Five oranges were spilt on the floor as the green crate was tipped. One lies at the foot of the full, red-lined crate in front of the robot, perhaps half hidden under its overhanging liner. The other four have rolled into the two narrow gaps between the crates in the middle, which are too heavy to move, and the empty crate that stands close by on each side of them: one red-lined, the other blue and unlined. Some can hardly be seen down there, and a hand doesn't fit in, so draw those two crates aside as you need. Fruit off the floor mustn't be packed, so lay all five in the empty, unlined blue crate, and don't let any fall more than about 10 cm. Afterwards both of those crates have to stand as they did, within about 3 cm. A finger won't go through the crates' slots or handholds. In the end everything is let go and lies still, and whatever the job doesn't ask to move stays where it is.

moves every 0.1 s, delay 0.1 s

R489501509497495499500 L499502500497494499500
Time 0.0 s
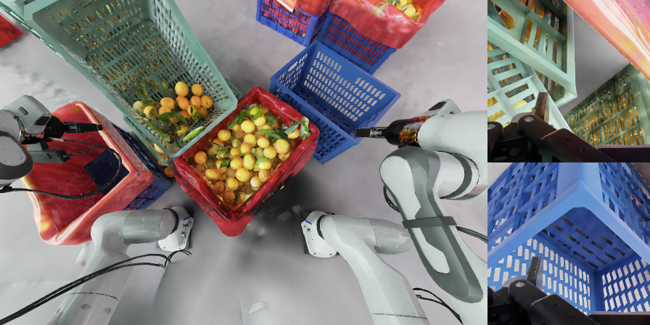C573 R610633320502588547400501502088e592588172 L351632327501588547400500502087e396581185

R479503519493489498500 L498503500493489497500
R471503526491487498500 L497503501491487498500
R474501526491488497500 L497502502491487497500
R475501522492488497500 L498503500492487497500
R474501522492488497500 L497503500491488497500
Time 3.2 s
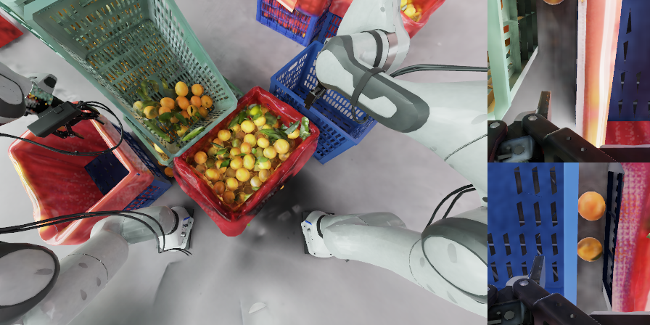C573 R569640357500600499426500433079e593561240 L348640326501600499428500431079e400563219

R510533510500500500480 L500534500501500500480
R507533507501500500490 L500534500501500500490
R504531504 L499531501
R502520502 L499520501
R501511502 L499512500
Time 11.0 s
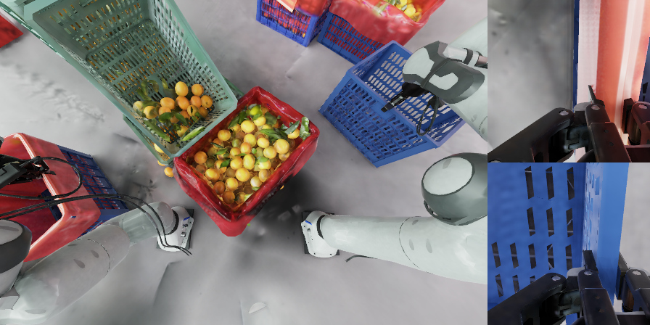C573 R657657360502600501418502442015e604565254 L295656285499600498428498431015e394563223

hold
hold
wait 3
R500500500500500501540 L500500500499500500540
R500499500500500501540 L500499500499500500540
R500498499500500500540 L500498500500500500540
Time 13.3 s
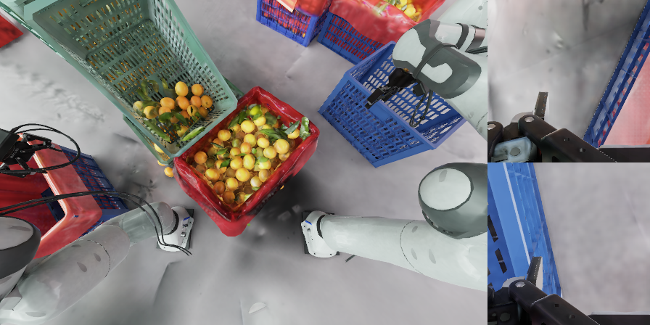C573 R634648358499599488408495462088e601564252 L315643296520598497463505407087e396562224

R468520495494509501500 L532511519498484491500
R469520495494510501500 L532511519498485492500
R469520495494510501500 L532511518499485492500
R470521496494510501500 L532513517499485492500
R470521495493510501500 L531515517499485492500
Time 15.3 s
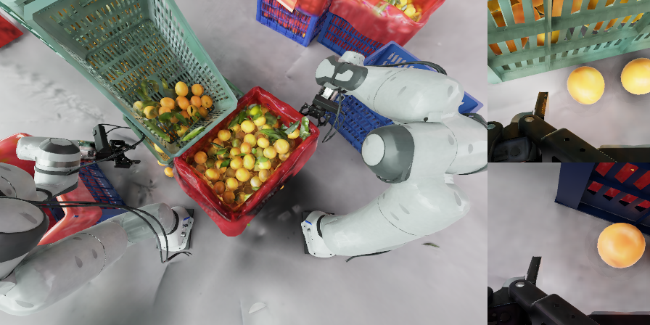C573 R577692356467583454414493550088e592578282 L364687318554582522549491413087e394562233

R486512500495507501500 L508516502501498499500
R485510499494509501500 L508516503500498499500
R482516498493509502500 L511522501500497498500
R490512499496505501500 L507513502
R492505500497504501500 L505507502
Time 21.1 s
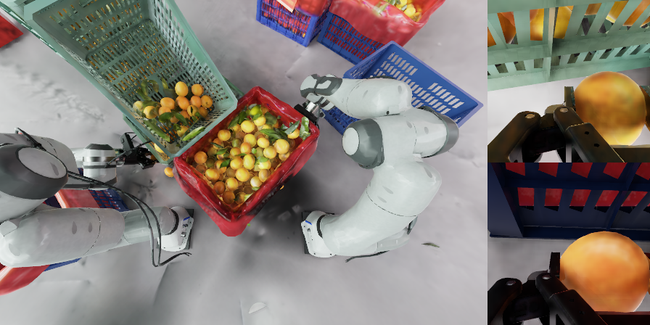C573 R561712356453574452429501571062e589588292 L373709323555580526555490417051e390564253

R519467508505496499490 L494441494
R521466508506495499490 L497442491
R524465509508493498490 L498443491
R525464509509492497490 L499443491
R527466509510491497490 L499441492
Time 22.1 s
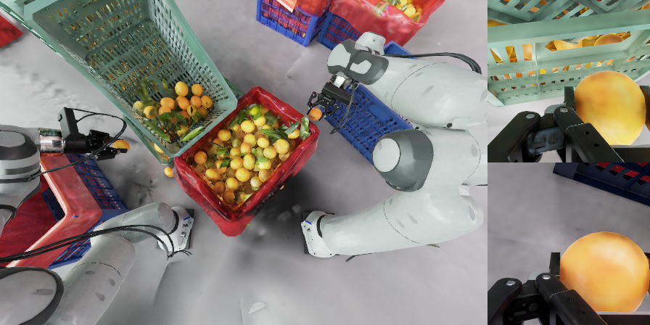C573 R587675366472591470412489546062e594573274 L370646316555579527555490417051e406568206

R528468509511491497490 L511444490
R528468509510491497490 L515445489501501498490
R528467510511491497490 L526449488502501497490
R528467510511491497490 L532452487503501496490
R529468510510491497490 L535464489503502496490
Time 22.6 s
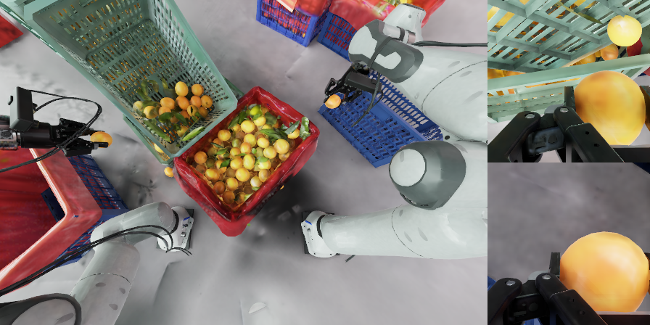C573 R600659371481597483406486531062e596568266 L378621310558577527553490416051e411573197

R530469510510491497490 L535473491503502496490
R528473511509492497490 L533483493503502496490
R527477509508493498490 L534487493503501496490
R516488505504496499490 L521493496502500497490
R516491506503497499490 L521494497501500497490
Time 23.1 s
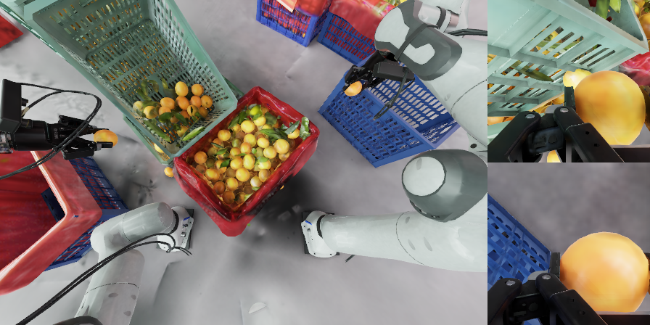C573 R614645376487599497402487515062e599566260 L394610305564572529550491414051e416580187

R519489508504496499490 L527492497502501497490
R526486511504496499490 L538489495502502496490
R526489509503497499490 L537491495502501496490
R523494510 L535493498501501496490
R524495510502498500490 L536493500500500496490
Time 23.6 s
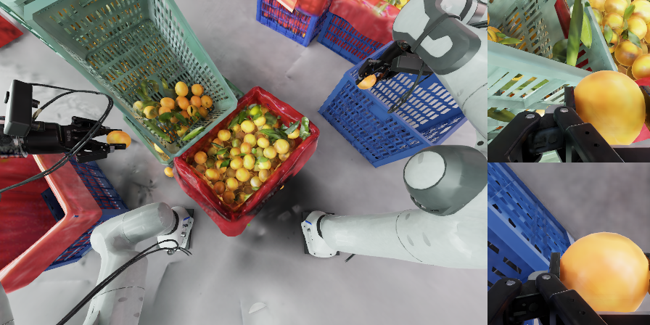C573 R625639379489599502401489510062e600567262 L409606302568567529547489412051e419586181

R526498509 L537493500500500496490
R525500510 L537495501500501496490
R524504511499500501490 L537496503500500496490
R525505511498501501490 L537496503500500496490
R524508509 L537497503499500496490
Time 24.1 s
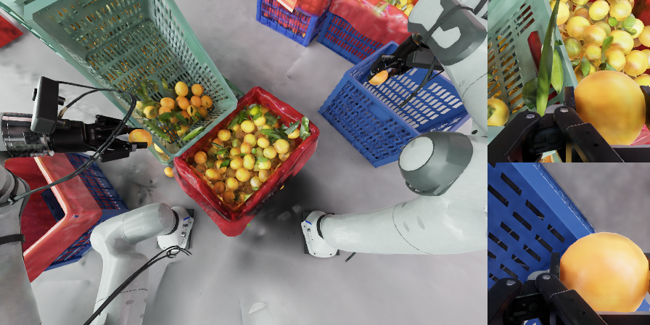C573 R638639384489599503401489509062e603571269 L428603302573563527545485412051e421591177

R522510509499501501490 L537498504499500495490
R521513509 L537498507499500495490
R521515508499500501490 L537499506498500496490
R519518508 L537499506497500496490
R516519507 L536499507498500496490
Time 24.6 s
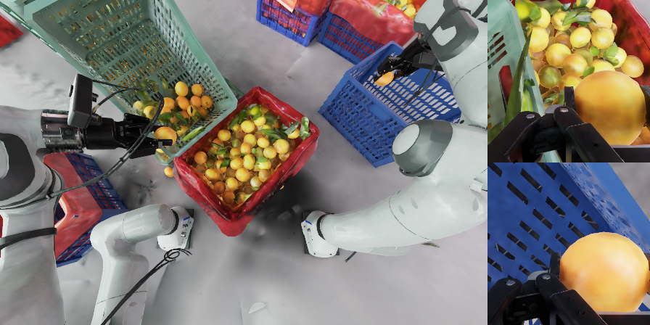C573 R650646388488599501401488511062e607576277 L446602303578558524543479412051e422594175

R515521507500500500490 L536501508498500496490
R514522506 L537501509497499496490
R513524506 L537501510497499495490
R512524506 L536501510497500495490
R511525505 L536503510496500496490
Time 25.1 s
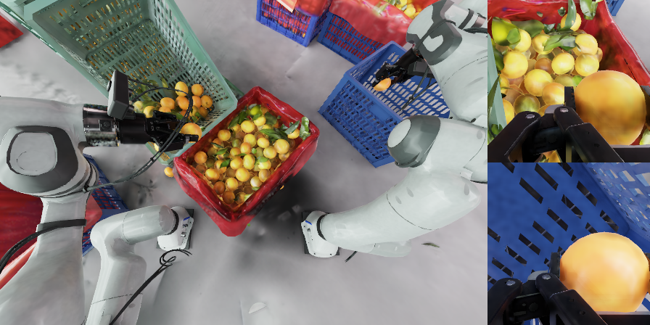C573 R657657390489599500401489511062e610581283 L464602306582554521541471414051e422593176

R510525505 L536502511496500496490
R510525505 L536501511496500496490
R511525505 L536502511496500496490
R511525505 L536503511496499496490
R510525506 L537502512496499496490
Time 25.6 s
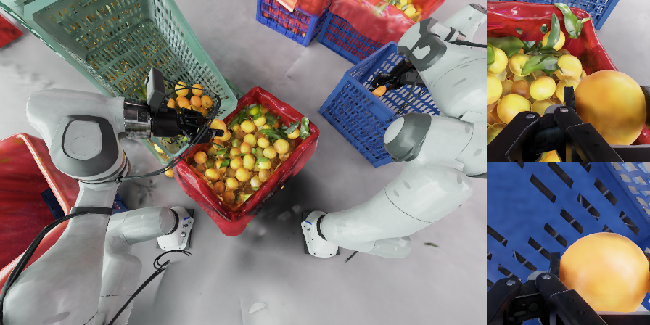C573 R663670392489599500401489511062e613586287 L482604310585550516539462416051e421587181

R510525506 L536503511497500496490
R510525505 L536502511496500495490
R511525505 L536502511496499495490
R511525505 L536502511496499496490
R510525506 L537502511496500496490
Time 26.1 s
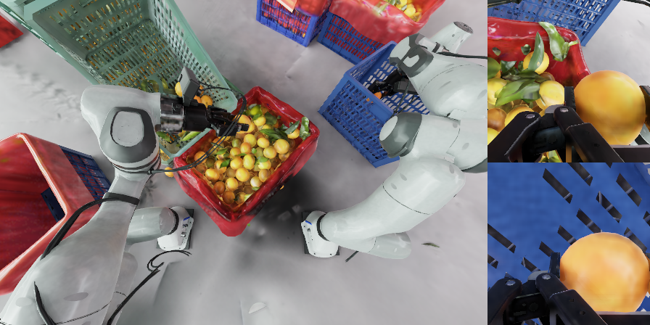C573 R668684394489599500401489511062e616592292 L502605315589545513536452420051e422580189

R510525506 L536503511496500496490
R510525506 L535503512496499496490
R511525505 L536503511497499496490
R511525505 L536502511496500496490
R511524505 L536503512496500496490
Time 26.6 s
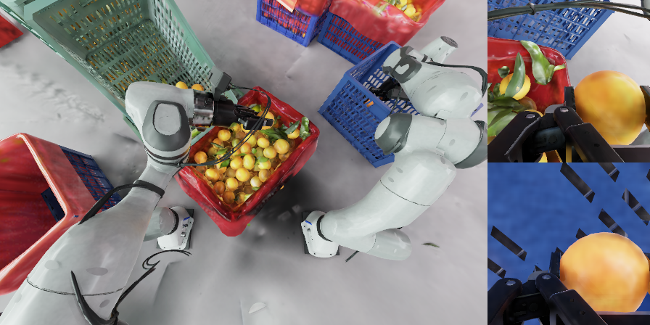C573 R673696396489599500401489511062e620599296 L518607319591540510532445423051e423574198

R510525506 L536502513496499496490
R511525506 L536503511496499495490
R510523505 L533503510497499496490
R508519504 L527502510497500497490
R506515504 L523501509498500497490
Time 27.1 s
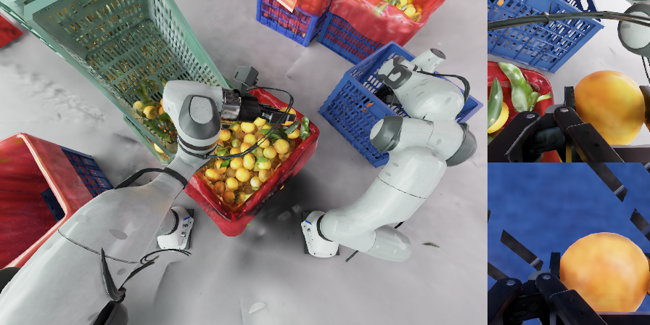C573 R678708398489599500401489511062e624608300 L535608323594535507529437428051e425569211

R503508503 L513501505
R503507503 L510502505499499498490
R503507502 L511501503
R504509502 L513501505
R504508502 L510500505499500499490
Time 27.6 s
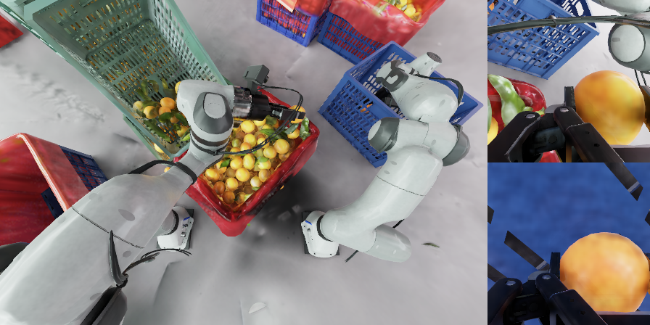C573 R680713398489599500401489511062e625612301 L542609325594532506527435429051e426567218

R503505502 L507501504
R502505502 L508501503499499499490
R502507501 L508501503499499499490
R502507502 L509500503
R502504502 L505500504
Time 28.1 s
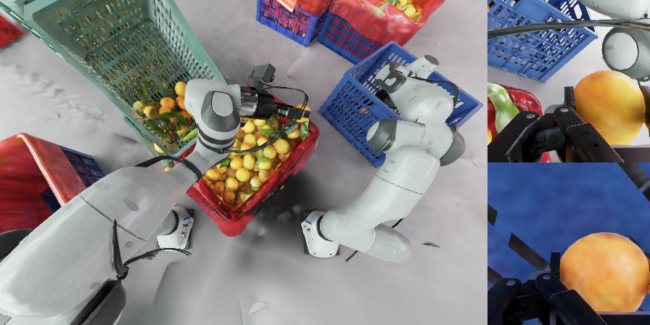C573 R681716399489599500401489511062e626615302 L546609326595531506526433430051e426566222

R501501502 L502500503
hold
hold
hold
hold
R500500500500500501518
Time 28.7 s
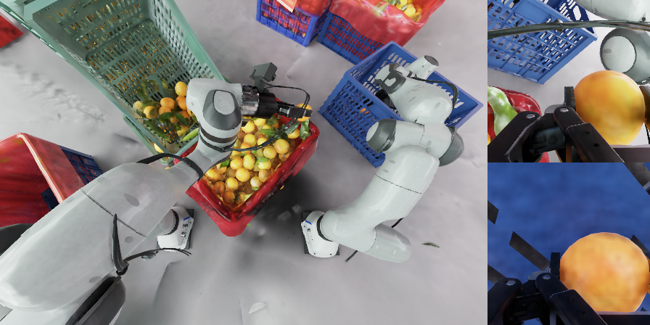C573 R682716399489599500401489511062e627615302 L547609326595531506526433430051e426566224

R500499500500500501518
R500498500500500500518
R500498500500500500511
R498493499
R497488498
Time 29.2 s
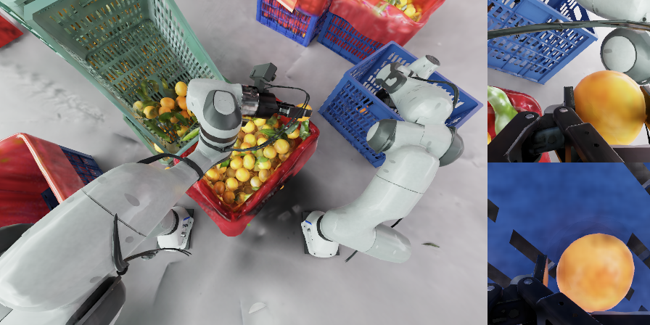C573 R682716400488599501401488511080e627615301 L547609326595531506526433430052e426566224

R494468496
R492454494
R491443493
R491444492
R492447493
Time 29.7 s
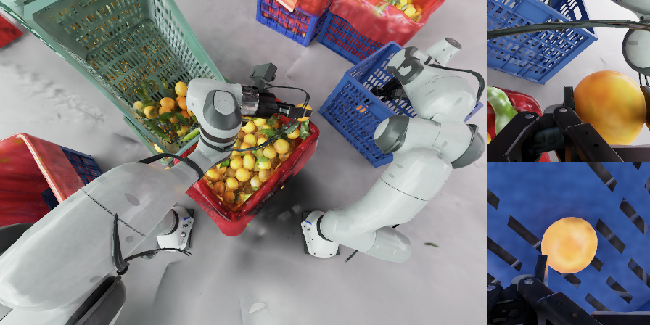C573 R678695398487599501401487511080e624604297 L547609326595531506526433430052e426566224

R492446494
R492445494
R492445494
R492446494
R492445494
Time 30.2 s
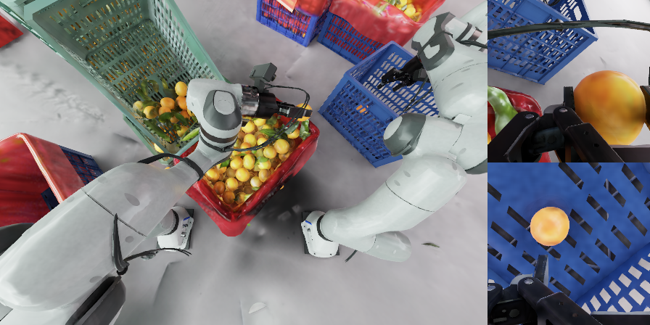C573 R674666396487599501401487511080e621594292 L547609326595531506526433430052e426566224

R490445493498501500500
R489446492
R481450487497502504500
R474454483497503507500
R471467482496504508500
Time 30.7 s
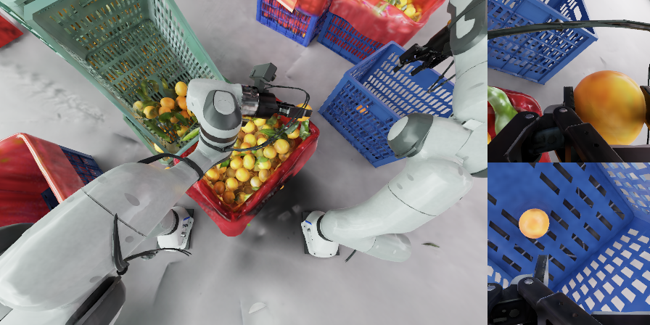C573 R667638391484599499402484513080e620590289 L547609326595531506526433430052e426566224

R472477483496504507500
R471488483496504508508
R471490482497504508508
R470491481497504508505
R469493481496504508500
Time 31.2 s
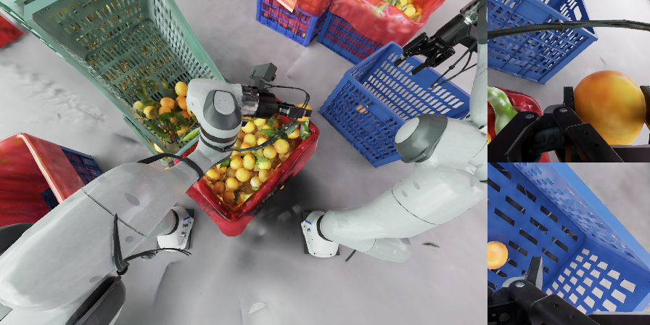C573 R652627382470595494406472521088e618584284 L547609326595531506526433430052e426566224

R470494482496504509500
R471494482496505509500
R471492481496505508500
R469492481496504508500
R469493482496504508500
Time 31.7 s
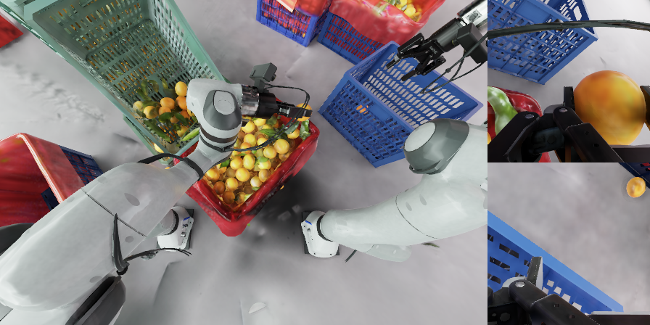C573 R637623373456589490413460530088e614577276 L547609326595531506526433430052e426566224

R470494482496504509500
R471493481496504509500
R470492481496505508500
R470492481496505508500
R469493481496504508500
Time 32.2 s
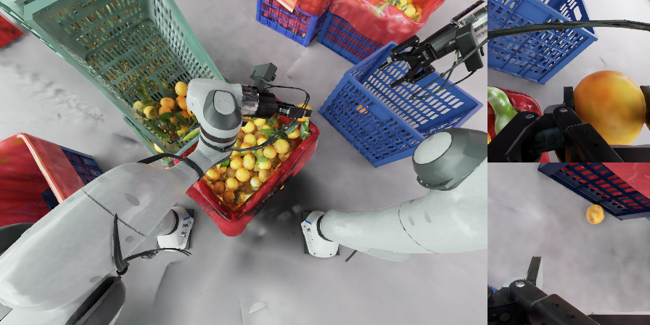C573 R622618364442580488422450539088e610571267 L547609326595531506526433430052e426566224

R470494482496504509500
R470494482496505509500
R470493481496505508500
R470492481497504508500
R469492482497504508500
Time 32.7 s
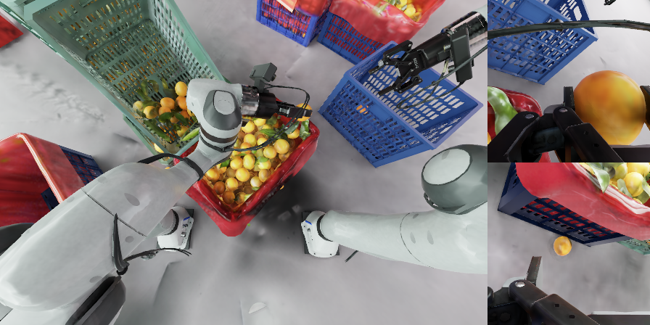C573 R607614354430570487434442548088e606566256 L547609326595531506526433430052e426566224

R470494483496505509500
R470494482496505508500
R470493482496505508500
R470493482496505508500
R470493482496505509500
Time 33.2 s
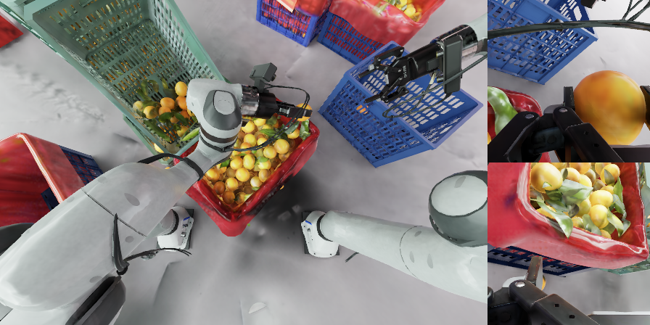C573 R590609344418556488448436557088e601562243 L547609326595531506526433430052e426566224

R470494482496504509500
R470493482496504508500
R470493483496505508500
R470493483496505508500
R469494482496505508500
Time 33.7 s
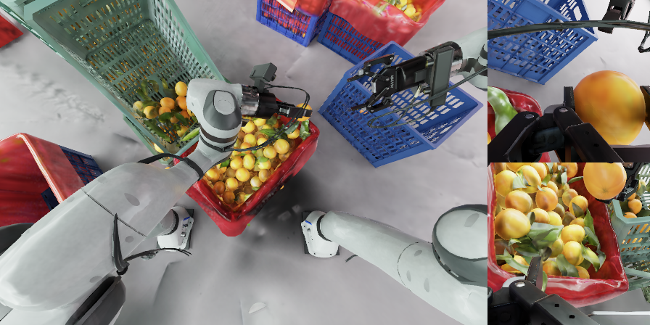C573 R576605336411544490461434564088e598561232 L547609326595531506526433430052e426566224

R469495483497504508500
R468498486497504507500
R467501488497504506500
R465504492498503504500
R465506493499502502500
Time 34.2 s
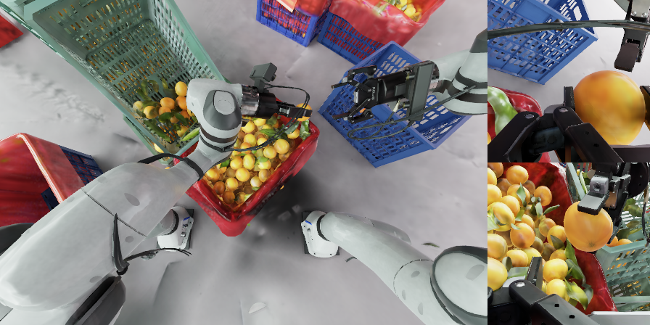C573 R560603328405532493473433569088e594562220 L547609326595531506526433430052e426566224

R469509496
R473509498
R480508499
R484506499
R487505499
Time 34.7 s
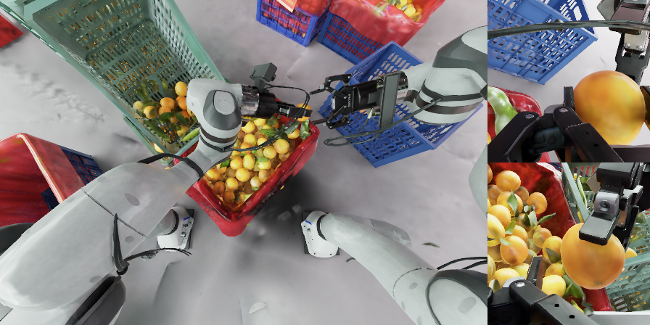C573 R547607326405531494474433570088e591563215 L547609326595531506526433430052e426566224

R488504499
R490503499
R492503499
R493503500
R493504500
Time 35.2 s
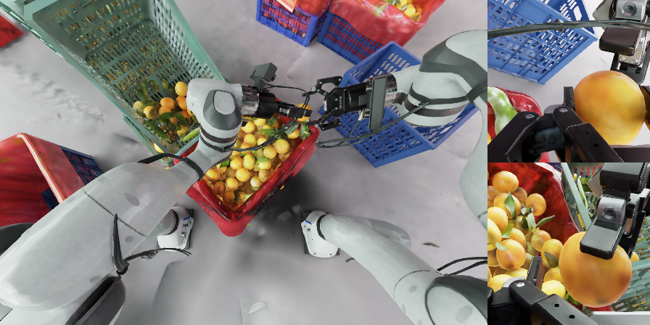C573 R542608326405531494474433570088e591563214 L547609326595531506526433430052e426566224

R494503499
R496502499499500500460
R497501499499500500460
R498501500500501500460
R499501500500501500460
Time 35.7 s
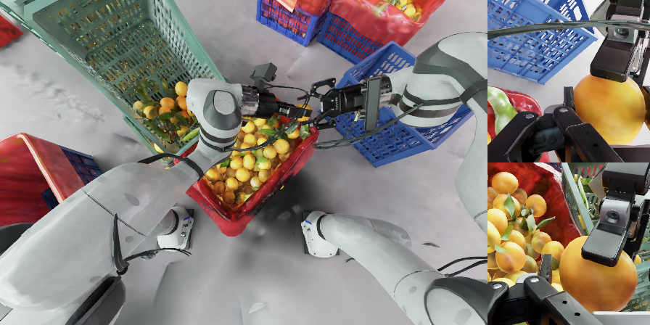C573 R539609326405531494474434570070e591563214 L547609326595531506526433430052e426566224

R500501500500501500460
R498500499500500501460 L502501497
R498500500500500501460 L502501497
R498500500500500501460 L502501497
R497499500500500500460 L501500498
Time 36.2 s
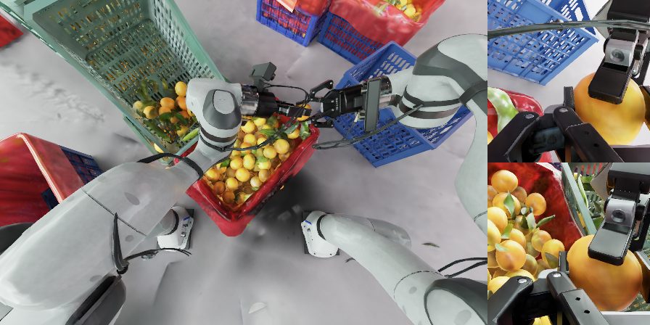C573 R540609326405531494474434570051e591563213 L547609327595531507526433430052e426566224

R497499500 L501500498
R497499500 L501500498
R497499500 L501500498
R497499500 L501500498
R498499500 L502500498
R498499500 L502500497
R498499500 L501500497499501499536
R498499500 L500500497499501499536
R498499500 L500500497500501499536
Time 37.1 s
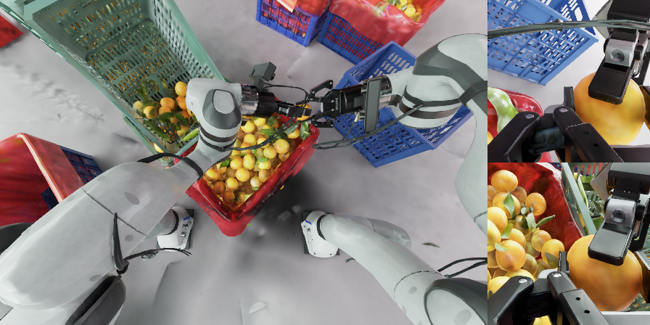C573 R540609326405531494474434570051e591563213 L547609327595530506526433431055e426566224

L498499499500500500529
R506500500 L493499502500499500520
R509498500 L490498501500499501511
R518495500 L479495499
R523493500 L470492499
